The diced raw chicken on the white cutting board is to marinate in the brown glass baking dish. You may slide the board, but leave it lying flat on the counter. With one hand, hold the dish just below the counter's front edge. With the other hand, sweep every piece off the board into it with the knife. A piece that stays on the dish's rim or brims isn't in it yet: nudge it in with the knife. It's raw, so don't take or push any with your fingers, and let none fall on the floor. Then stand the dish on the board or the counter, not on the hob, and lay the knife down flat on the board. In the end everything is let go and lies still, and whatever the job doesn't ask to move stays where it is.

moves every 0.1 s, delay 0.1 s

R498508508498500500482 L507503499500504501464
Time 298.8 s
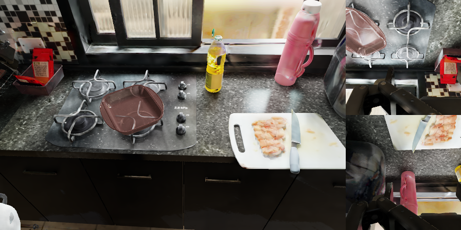C545 R615578358505586551400501506088e587539209 L393580374505586550400502506088e395540222

R495516515497500500482 L515505499499508502464
R493524523496500500485 L526508498498512503468
R492524525496500501495 L531509497498515504477
R492523524495500501500 L533511497498516504486
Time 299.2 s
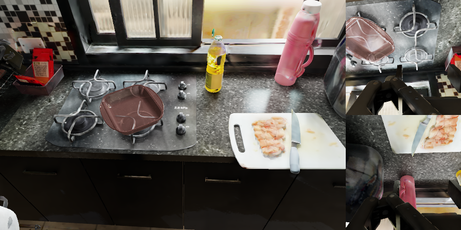C545 R613585364504588547400502506070e588532216 L400582373508588548402498519062e391540223

R492522524495499500500 L533512498498516504495
R492523524495499500500 L532511498498516504500
R493524524496500501500 L532510498498516504500
R492524524496500501500 L532510498499516504500
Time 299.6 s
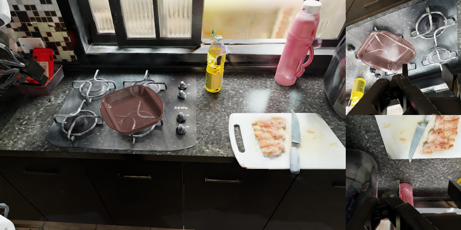C545 R610595373503591541400501505070e590522230 L414587372513590543410493542052e384538226

R492523524495500500500 L533511498499516504500
R492523524495500500500 L533512498498516504500
R493523525495500500500 L533511499498516504500
R493524524496500501500 L533510499498516504500
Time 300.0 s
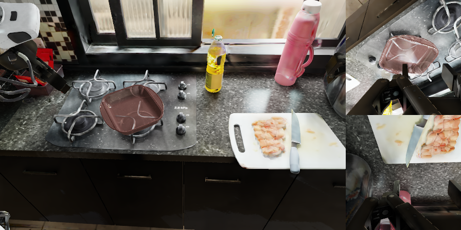C545 R607605383503594534400501505070e592515246 L427592370517591537423489563052e378535232

R492523524496500501500 L533510498498516504500
R492523524495500500500 L532510498498516504500
R492524524495499500500 L532510499498516504500
R493524524495499500500 L533510499498516505500
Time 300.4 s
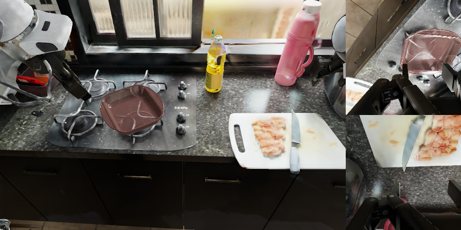C545 R604615392502596528400501505070e594511263 L440596369519593530441486579052e375529242

R494523523496500500500 L533510498498516505500
R492523524495500500500 L533509498498515504500
R492524525495500500500 L532510498498515504500
R493524524495500501500 L532510498498516504500
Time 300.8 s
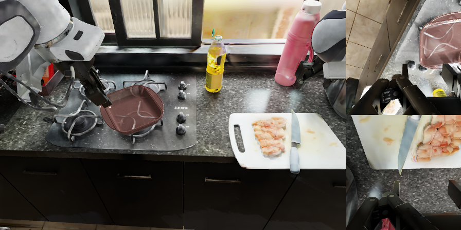C545 R602625401502598521400501504070e595512280 L453601368518595524462485591052e376522253

R493523524495500500500 L533511498498516504500
R492523523495500500500 L533510499498516504500
R492524524495500500500 L533510499498516504500
R493525523495500500500 L533510498497516504500
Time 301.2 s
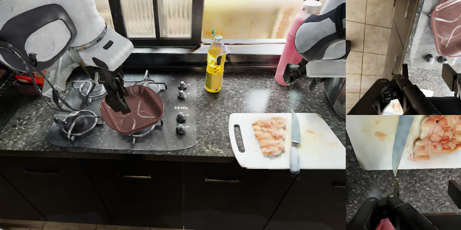C545 R599635411501599514400501504070e596516296 L466605366516597517486485598052e381516265

R493524523495500500500 L532510498497516504500
R492524523495499500500 L532510498498516504500
R494525523495499500500 L533510498498516504500
R494526521496500500500 L533511498498516505500
